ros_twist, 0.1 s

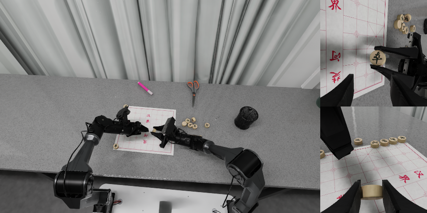R 308 93 65, 32 90 -31, 94 -34 0, 25. L 289 153 99, 24 -71 -66, -3 -69 73, 41. Camera -116 43 905, 56 3 -82, 6 -100 0

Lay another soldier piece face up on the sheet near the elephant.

right_twist: {linear: {x: -0.028, y: 0.002, z: 0.017}, angular: {x: 0.13, y: -0.09, z: 0.11}}
right_gripper: {position: 0.018}
left_twist: {linear: {x: 0.005, y: -0.008, z: -0.010}, angular: {x: 0.03, y: 0.00, z: 0.02}}
left_gripper: {position: 0.041}
